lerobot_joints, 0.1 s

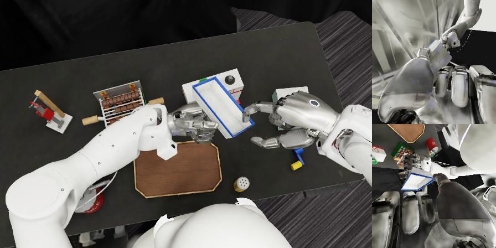R joints 108 -84 -13 124 -63 16 4, 368 -116 378, -7 74 -67, -95 -26 -19, 33, tips -42 -80 200, -40 -122 201, -17 -80 100, 3 -81 93, 21 -87 83. L joints 71 -26 -9 73 0 45 20, 401 -69 335, -53 -60 60, 40 -80 -44, 67, tips -43 66 201, -44 148 201, -12 80 100, 8 81 93, 26 87 83. Camera 179 44 1070, 30 -3 -95, -9 -100 0
{"right_j1.pos": 108.3, "right_j2.pos": -83.7, "right_j3.pos": -13.5, "right_j4.pos": 123.6, "right_j5.pos": -62.6, "right_j6.pos": 16.0, "right_j7.pos": 3.7, "right_grip.pos": 35, "right_thumb_x.pos": -42.5, "right_thumb_y.pos": -80.4, "right_thumb_z.pos": 200.1, "right_index_x.pos": -39.9, "right_index_y.pos": -122.2, "right_index_z.pos": 200.8, "right_middle_x.pos": -17.2, "right_middle_y.pos": -80.1, "right_middle_z.pos": 99.9, "right_ring_x.pos": 3.0, "right_ring_y.pos": -81.3, "right_ring_z.pos": 93.4, "right_little_x.pos": 21.3, "right_little_y.pos": -86.9, "right_little_z.pos": 82.8, "left_j1.pos": 70.6, "left_j2.pos": -26.4, "left_j3.pos": -9.5, "left_j4.pos": 72.8, "left_j5.pos": 0.4, "left_j6.pos": 44.9, "left_j7.pos": 20.4, "left_grip.pos": 71, "left_thumb_x.pos": -43.1, "left_thumb_y.pos": 66.0, "left_thumb_z.pos": 200.8, "left_index_x.pos": -44.2, "left_index_y.pos": 148.2, "left_index_z.pos": 200.7, "left_middle_x.pos": -12.4, "left_middle_y.pos": 79.6, "left_middle_z.pos": 100.3, "left_ring_x.pos": 7.5, "left_ring_y.pos": 81.2, "left_ring_z.pos": 93.4, "left_little_x.pos": 25.5, "left_little_y.pos": 87.0, "left_little_z.pos": 82.5}

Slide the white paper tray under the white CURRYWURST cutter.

{"right_j1.pos": 107.0, "right_j2.pos": -82.6, "right_j3.pos": -14.5, "right_j4.pos": 124.3, "right_j5.pos": -63.7, "right_j6.pos": 13.4, "right_j7.pos": 3.0, "right_grip.pos": 35, "right_thumb_x.pos": -42.5, "right_thumb_y.pos": -80.3, "right_thumb_z.pos": 200.2, "right_index_x.pos": -40.0, "right_index_y.pos": -122.3, "right_index_z.pos": 200.8, "right_middle_x.pos": -17.2, "right_middle_y.pos": -80.1, "right_middle_z.pos": 99.9, "right_ring_x.pos": 3.0, "right_ring_y.pos": -81.3, "right_ring_z.pos": 93.4, "right_little_x.pos": 21.3, "right_little_y.pos": -86.9, "right_little_z.pos": 82.8, "left_j1.pos": 70.6, "left_j2.pos": -26.4, "left_j3.pos": -9.5, "left_j4.pos": 72.8, "left_j5.pos": 0.4, "left_j6.pos": 44.9, "left_j7.pos": 20.4, "left_grip.pos": 25, "left_thumb_x.pos": -43.4, "left_thumb_y.pos": 65.2, "left_thumb_z.pos": 200.8, "left_index_x.pos": -44.0, "left_index_y.pos": 147.8, "left_index_z.pos": 200.8, "left_middle_x.pos": -12.5, "left_middle_y.pos": 79.6, "left_middle_z.pos": 100.2, "left_ring_x.pos": 7.5, "left_ring_y.pos": 81.2, "left_ring_z.pos": 93.4, "left_little_x.pos": 25.5, "left_little_y.pos": 87.1, "left_little_z.pos": 82.5}
